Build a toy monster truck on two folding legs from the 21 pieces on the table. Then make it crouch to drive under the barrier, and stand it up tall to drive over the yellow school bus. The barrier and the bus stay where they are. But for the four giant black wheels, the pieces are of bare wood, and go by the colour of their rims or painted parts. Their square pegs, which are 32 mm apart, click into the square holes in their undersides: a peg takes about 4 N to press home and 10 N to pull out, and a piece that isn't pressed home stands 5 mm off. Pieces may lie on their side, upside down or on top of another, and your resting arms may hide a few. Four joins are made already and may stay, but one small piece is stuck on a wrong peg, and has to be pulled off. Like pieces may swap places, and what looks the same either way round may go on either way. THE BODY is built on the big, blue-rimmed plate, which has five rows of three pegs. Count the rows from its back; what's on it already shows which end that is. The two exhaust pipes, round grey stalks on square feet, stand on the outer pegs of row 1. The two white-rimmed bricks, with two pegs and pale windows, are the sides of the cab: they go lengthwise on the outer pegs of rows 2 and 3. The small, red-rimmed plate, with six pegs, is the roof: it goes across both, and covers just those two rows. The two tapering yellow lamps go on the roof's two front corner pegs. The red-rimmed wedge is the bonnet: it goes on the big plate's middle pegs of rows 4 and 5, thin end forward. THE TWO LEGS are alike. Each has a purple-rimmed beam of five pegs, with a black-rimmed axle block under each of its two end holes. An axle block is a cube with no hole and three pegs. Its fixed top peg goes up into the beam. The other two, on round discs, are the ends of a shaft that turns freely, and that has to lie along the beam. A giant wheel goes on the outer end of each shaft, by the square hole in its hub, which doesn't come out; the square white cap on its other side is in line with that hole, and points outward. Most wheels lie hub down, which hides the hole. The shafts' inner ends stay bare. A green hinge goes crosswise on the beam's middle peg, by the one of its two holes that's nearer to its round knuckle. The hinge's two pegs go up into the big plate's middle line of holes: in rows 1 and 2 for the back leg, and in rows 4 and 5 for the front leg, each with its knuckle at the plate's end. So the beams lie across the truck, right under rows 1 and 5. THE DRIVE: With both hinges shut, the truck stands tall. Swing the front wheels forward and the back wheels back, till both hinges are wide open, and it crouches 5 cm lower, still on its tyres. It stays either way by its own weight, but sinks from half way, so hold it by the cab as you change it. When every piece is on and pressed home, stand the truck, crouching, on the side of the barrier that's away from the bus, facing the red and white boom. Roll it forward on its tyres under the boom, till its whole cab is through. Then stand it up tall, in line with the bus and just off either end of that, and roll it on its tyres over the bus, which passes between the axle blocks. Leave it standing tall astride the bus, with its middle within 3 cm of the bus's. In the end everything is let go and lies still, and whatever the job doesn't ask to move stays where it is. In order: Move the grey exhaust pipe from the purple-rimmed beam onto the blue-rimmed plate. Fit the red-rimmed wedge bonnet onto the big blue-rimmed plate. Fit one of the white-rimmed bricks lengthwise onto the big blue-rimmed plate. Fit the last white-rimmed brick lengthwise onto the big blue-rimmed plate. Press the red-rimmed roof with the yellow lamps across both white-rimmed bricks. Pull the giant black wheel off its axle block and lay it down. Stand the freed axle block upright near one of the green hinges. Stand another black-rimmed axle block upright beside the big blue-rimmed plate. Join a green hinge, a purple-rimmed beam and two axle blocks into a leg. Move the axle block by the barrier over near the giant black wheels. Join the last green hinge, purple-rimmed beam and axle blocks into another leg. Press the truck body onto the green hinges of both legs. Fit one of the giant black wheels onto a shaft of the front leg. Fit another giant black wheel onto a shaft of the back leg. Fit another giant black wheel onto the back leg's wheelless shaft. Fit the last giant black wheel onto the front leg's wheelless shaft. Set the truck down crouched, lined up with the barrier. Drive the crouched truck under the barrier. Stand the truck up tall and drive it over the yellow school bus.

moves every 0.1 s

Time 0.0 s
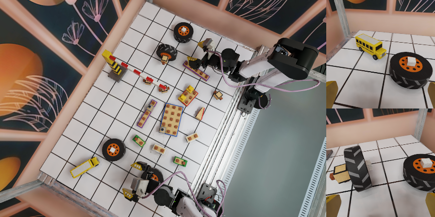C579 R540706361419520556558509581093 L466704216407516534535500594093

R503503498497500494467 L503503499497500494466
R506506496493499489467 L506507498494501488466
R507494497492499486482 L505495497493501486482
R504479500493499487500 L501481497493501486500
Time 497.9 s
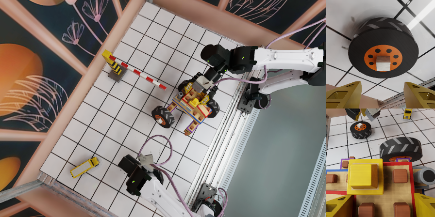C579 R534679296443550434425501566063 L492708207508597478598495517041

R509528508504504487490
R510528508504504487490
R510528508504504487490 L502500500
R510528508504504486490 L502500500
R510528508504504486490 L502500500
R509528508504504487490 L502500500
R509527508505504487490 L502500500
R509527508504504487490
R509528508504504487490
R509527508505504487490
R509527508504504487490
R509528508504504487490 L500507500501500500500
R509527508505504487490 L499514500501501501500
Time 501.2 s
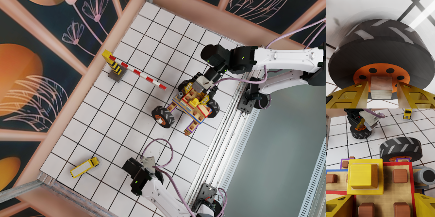C579 R534679296443550434425501566063 L494720204508597478598496517023

R509527508504504487490 L500499501500500500482
R509527508504504487490 L500499501500500500489
R509527508505504487490 L500499501500500500489
R509527508505504487490 L500499501500500500489
R509527508504504487490
R509527508504504487490
R509527508504504487490
R509527508505504487490
R509527508505504487490
R509527508504504487490
R509527508504504487490
R509527508504504487490
R509527508505504487490 L510484501502502494490
R509527508505504487490 L520469502503504489490
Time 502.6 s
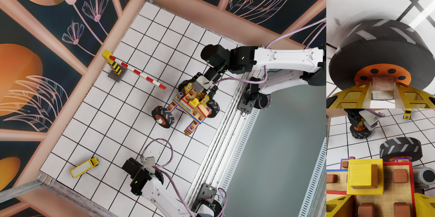C579 R534679296443550434425501566063 L494718205509597479598494516020

R509527508504504487490 L532456517515511484490
R509527508504504487490 L542448531526518481490
R509527508504504487490 L550441539535522481490
R509527508505504487490 L553437544541525483490
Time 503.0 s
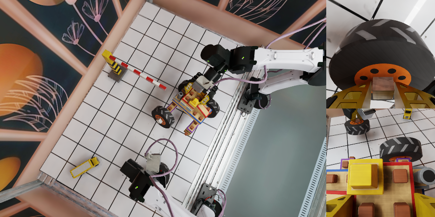C579 R534679296443550434425501566063 L501704212521598498598479499020

R509527508504504487490 L555439544543527485490
R509527508504504487490 L554441543544528486490
R509527508505504487490 L546448546546530489490
R509527508504504487490 L538453549549530493490
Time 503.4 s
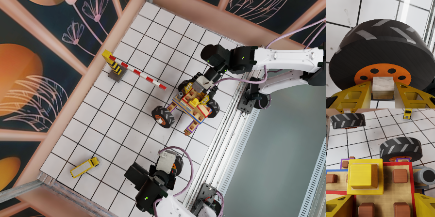C579 R534679296443550434425501566063 L511690222535589528590475465020

R509527508504504487490 L527467550549529494490
R509527508505504487490 L518476550550527496490
R509527508505504487490 L507494549547523496490
R509527508504504487490 L499512547543518495490
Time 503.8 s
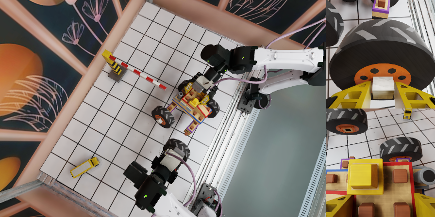C579 R534679296443550434425501566063 L515687234549571551577491437020

R509527508504504487490 L502524542533512493490
R509527508504504487490 L507523538525507493490
R509528508505504487490 L515513528516504496490
R509527508505504487490 L522508521509503496490
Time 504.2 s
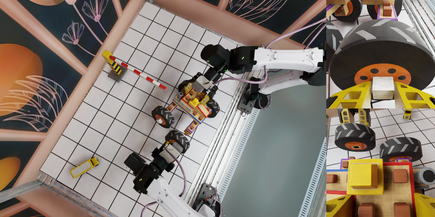C579 R534679296443550434425501566063 L516697242558559556571498430020

R509527508504504487490 L518503513506501496490
R509527508504504487490 L511498508505499496490
R509527508504504487490 L505494505506498497490
R509527508505504487490 L505493504506498497490
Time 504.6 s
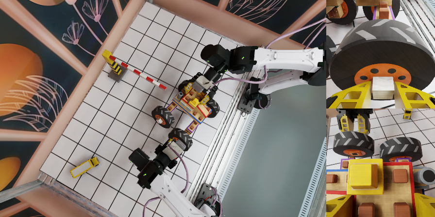C579 R534679296443550434425501566063 L519699244559558556570498428020

R509527508505504487490 L505493503505499497490
R509527508504504487490 L506493502505499497490
R509527508504504487490 L505493502505499497490
R509527508505504487490 L503493501504499498490
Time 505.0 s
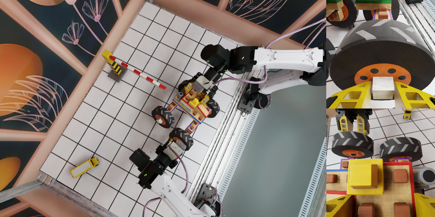C579 R534679296443550434425501566063 L520698244560555558570497429020

R509527508504504487490 L502494502
R509527508504504487490 L500496501
R509527508504504487490
R509527508505504487490
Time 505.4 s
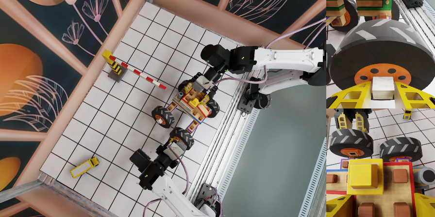C579 R534679296443550434425501566063 L520697245560553559571499429020

R509527508505504487490
R509527508504504487490
R509527508504504487490 L501503500499499501490
R509527508505504487490 L501505501499497501490
R509527508504504487490 L502505501499497501490
R509527508504504487490 L500504502
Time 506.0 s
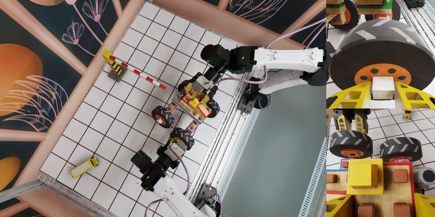C579 R534679296443550434425501566063 L521698245559553561572498431020

R509527508504504487490 L499503503
R509528508504504487490 L499503502
R509527508505504487490 L500503501
R509528508505504487490 L500502500
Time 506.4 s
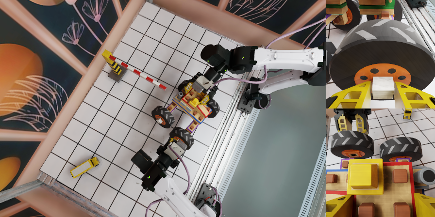C579 R534679296443550434425501566063 L520698245558553561573499432020

R509528508504504487490 L500502500
R509527508504504487490 L500502500
R509528508504504487490 L500502500
R509528508504504487490
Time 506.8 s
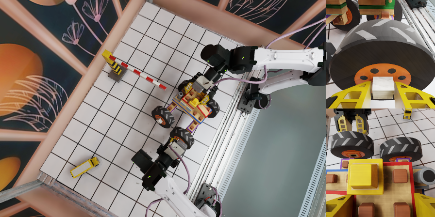C579 R534679296443550434425501566063 L521698245558553561573499431020

R509527508505504487490
R509528508504504487490
R509527508504504487490
R509527508504504487490
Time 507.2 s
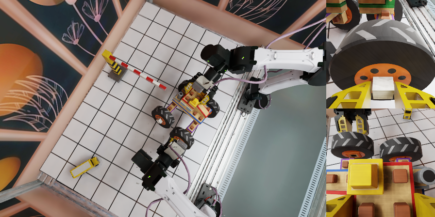C579 R534679296443550434425501566063 L521698245558554561573499432020

R509528508504504487490
R509528508504504487490
R509528508504504487490
R510528508504504487490 L503500501500502500490
R510528508504504487490 L507500502
R510528508504504486490 L506500502
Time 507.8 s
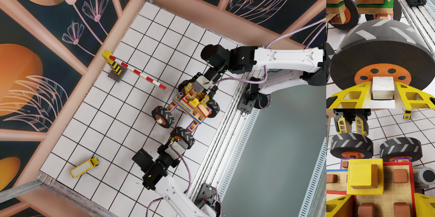C579 R534679296443550434425501566063 L522698246559555560572499431020

R510528508504504487490 L504500501
R509528508504504487490
R509527508504504487490
R509528508504504487490
R510528508504504487490
R509528508504504487490
R510528508504504487490
R511530507504504485490 L504501503500501499490
R512532507504504484490 L507502505500502498490
R514535506504504483490 L510502508501503496490
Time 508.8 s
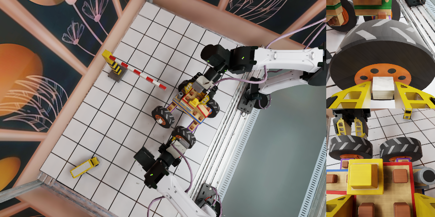C579 R534679296443550434425501566063 L523699247559555559571499430020

R515538506504504482490 L513501508501503495490
R517540505504504480490 L515500508502504493490
R519543505504504479490 L516500508502504492490
R518543506504504479490 L515499507502504492490
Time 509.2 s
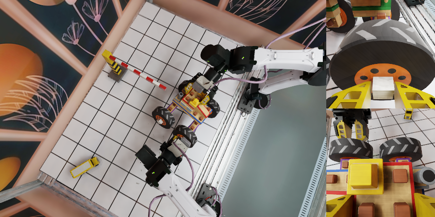C579 R534679296444550434424502566063 L524699247560555558570500429020

R518543507504505479490 L513499506502503492490
R513535509505505483490 L505500503501501495490
R508527510505505487490 L498501500500499497490
R508527510505505487490 L499501501500499497490
R508527509505505487490 L499501501500499497490
R508527509505505487490 L500501501500499497490
R508528509505505487490 L500501501500500497490
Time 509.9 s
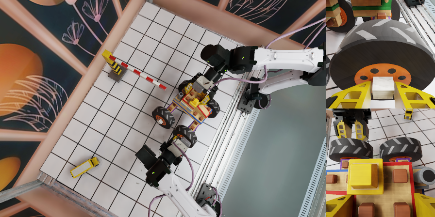C579 R534679296444550434424501566063 L524699247560555558570499429020

R508528509505505487490
R508528509505505487490
R509528509505505487490
R509528509505505487490
R505514504502502493490 L502501499500500499490
R500499499500500499490 L504502496499500501490
L509501492
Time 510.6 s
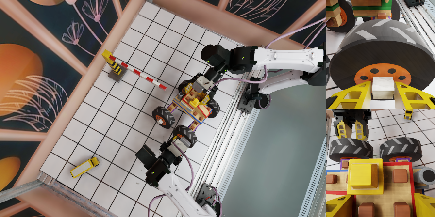C579 R534679296444550434424501565063 L524699247560555558571499429020

L514500488499500500490
L517497486
L519496485
L518493487498500500490
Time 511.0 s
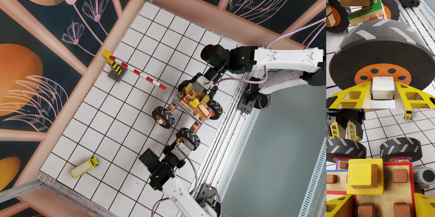C579 R534679296444550434424501565063 L528699244560554559571498429020

L518492488
L514492490
L513492491499501501490
L510493493
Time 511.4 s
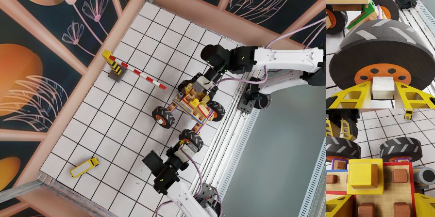C579 R534679296444550434424500565063 L530698243560555559571499429020

L509494494
L508495495
L507495495
L507495495
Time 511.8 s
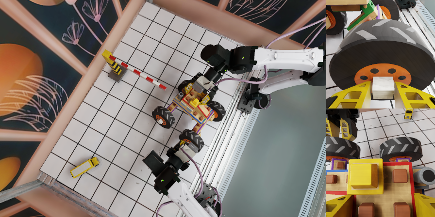C579 R534679296444550434424501565063 L531698242560555558570499429020

L507495495
L506496495
L504498496
L502500498
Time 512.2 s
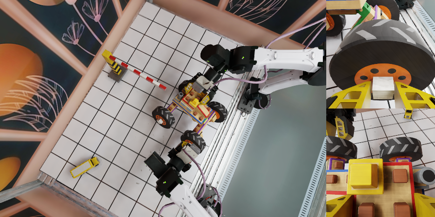C579 R534679296444550434425502566063 L532696241560555558570499429020

hold
hold
hold
L500500500499500500523
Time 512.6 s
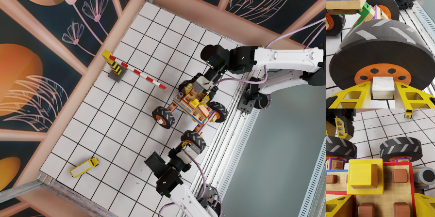C579 R534679296444551434425501566063 L532696241560555558570498429022

L499500500499500500523
L499500500500500500517
R502500498 L496500501
R502499497 L495497491499502501500
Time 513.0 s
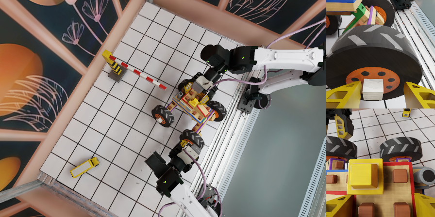C579 R534679297443552436425500566063 L533696241561555557570497428041

R502499498 L495493480497504501500
R502499498 L482488475496504505500
R501499499 L469485473495503509500
R498490497499498503490 L455494491495500521500
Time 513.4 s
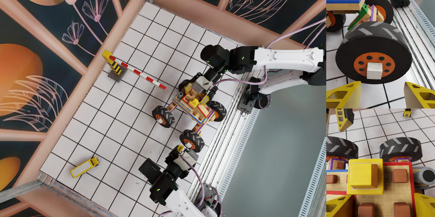C579 R534679296444552435425501566063 L529692236559557557570499428041

R496481496500498505490 L446505509495498532500
R492477493502497504490 L451509528497496536460
R489472490505497504490 L451504542501493539460
R487478488509497500490 L456496548507491536479
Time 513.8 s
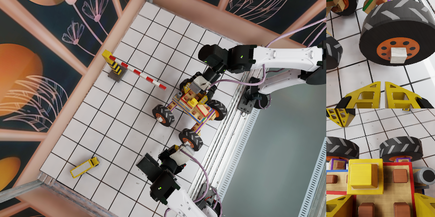C579 R533679297445556438426503567063 L520693239543572554568513428000

R487482486512497498490 L458489548511489534500
R487486486513497497490 L465492540512489527500
R487489487514497496490 L472500532510491521500
R487488488512497499490 L481511520506494513500
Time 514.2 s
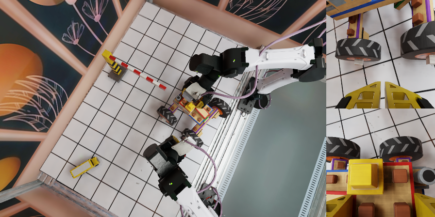C579 R532684294460576449427507568063 L515694250524576561566534433000

R486486489510497502490 L487515512503496509500
R487480491505497507490 L488509509503497507500
R488479493502497508490 L487504508503497507500
R490481494500497508490 L485498509504497508500
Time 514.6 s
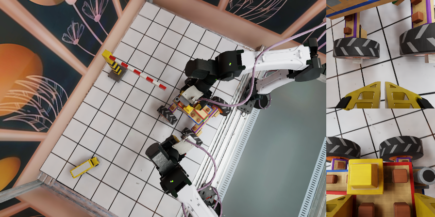C579 R530685293463581454427505568063 L516698250523576561566534433000

R491480494499497508490 L485498509504497507500
R492481493499497509490 L486498508503497507500
R492481493499497509490 L486498508503497507500
R492481493499497509490 L488498507503498506500
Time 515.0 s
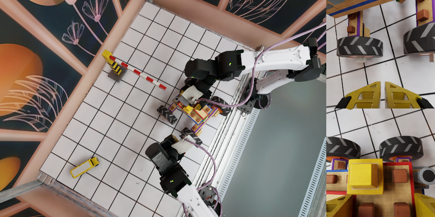C579 R530684293463581455427504568063 L514697251520576562566537434000

R492482494499497508490 L491499506502499505500
R493484495499498507490 L494499504502499503500
R495487497499498507490 L497500502
R496490497499498506490
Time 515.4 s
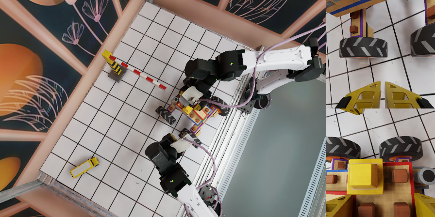C579 R529682292462580454426503567063 L512697253516575564565541436000

R497492498499499505490
R497492498499499505490
R497492498499499505490
R497493498499499504490
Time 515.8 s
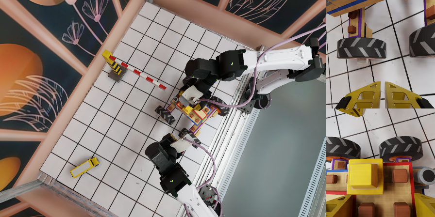C579 R529682292460580454426502567063 L512697253516575564565541436000

R498495498499499503490
R499498498
hold
hold
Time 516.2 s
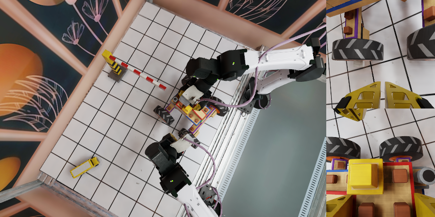C579 R528680292458578454426500567063 L512697253516575564565541436000

hold
hold
hold
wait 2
L500507514503499499500
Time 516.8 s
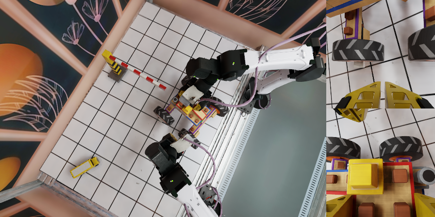C579 R528680291459578453426500567063 L512697253516575564565541436000

L500514528506498499500
L503526536505499498500
L504534538503499498500
L505534529500500498500
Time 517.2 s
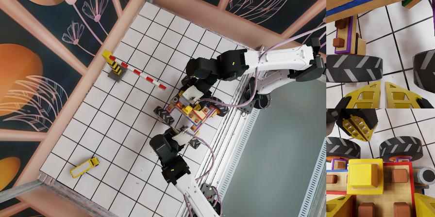C579 R528680291458578453425500567063 L516706261520573565566539436000

L507530521499501499500
L502518514
L498511509
L486502516503497502500
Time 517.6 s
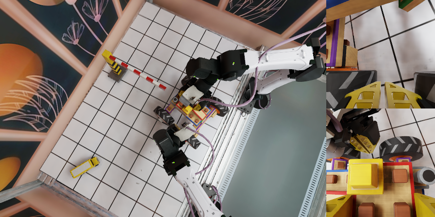C579 R528680291458578453425500567063 L518710264522573565566538435000

L477498524505496504500
L479503520501498502500
L484503514498501501500
L485498512
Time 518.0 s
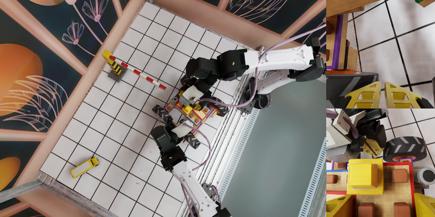C579 R528680291458578453425500567063 L516712268522573564567537435000

L484497511
L483496511
L483495512
L483494513
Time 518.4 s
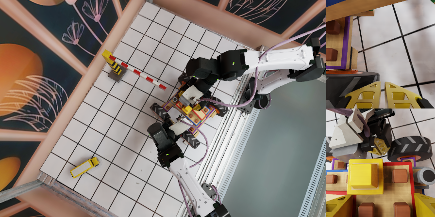C579 R528680291458578453425500567063 L513711270522574564567536435000

R502501500 L482492514
R502501500 L485494512
R502501499 L488496509501501502500
R502501499 L493498500
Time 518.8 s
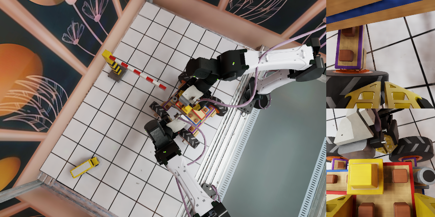C579 R528680292458578454426499567063 L510708273521574564567537435000

R502501499 L495496495
R502501499 L493489487
R502501499 L491481481
R502501499 L492481483
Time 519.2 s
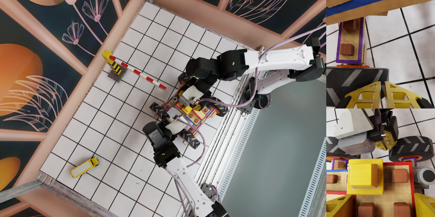C579 R528680291458578453425500566063 L509707270521574564567536436000

L495484489
R501502502 L500490496501502501500
R500502503 L501493498
R500502503 L500493499501502501500
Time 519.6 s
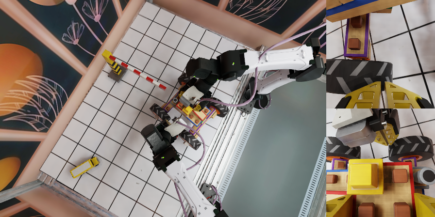C579 R528680291459577452425501566063 L508705268520575564568536436000

R500501503 L500493499502503501500
R500501503 L500492500502502501500
R500501503 L499492500
R500501503 L498493501
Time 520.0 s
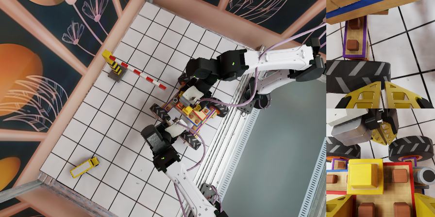C579 R528680291459577452425501566063 L509705267521574564566537435000

R500501503 L498495502
R500501503 L498497502
R500501502 L498498502
L498499501
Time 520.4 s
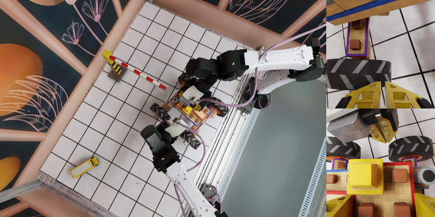C579 R528680291459578453425501566063 L508704268521574564566538435000

hold
hold
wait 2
L500494486496498498500
L499487470493496495500
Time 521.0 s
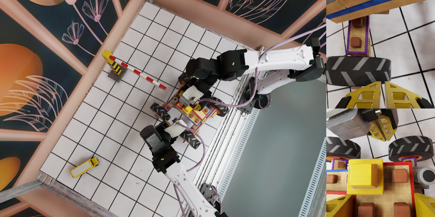C579 R528680291459578453425500567063 L508703266521574563567536435000

L485480453491482492500
L474476443490470491500
R505494503499496502490 L468482438490459489500
R509488505498493503490 L467491435489453487500
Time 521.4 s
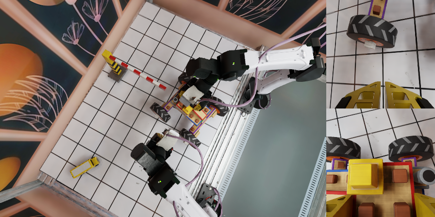C579 R529680292459578453425499566063 L499692251507576565584531455000

R519490504498485504490 L471501434489450485500
R525494503497478503490 L475509432490449484500
R516498515497487503490 L481515432491448483500
R506503528497499502490 L484516432493447484500
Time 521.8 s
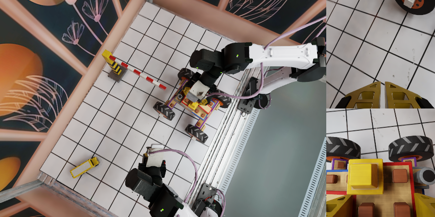C579 R533679297461577450418496558063 L491687234484578560598520500000

R495503542497515502490 L487515433495447485500
R488503550497525501490 L489515433496447486500
R483501549496530502490 L493515433498447487500
R479500549496533502490 L496516433499446488500
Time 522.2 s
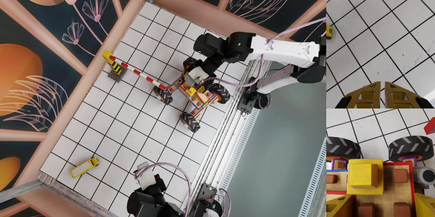C579 R533680312451577460434497575063 L487686217465580548588510547000

R478499550496534503490 L500517434501447489500
R479498551496535503490 L502516435501448491500
R478498551497536503490 L505516440502451492500
R477497552498536503490 L507516445502455494500
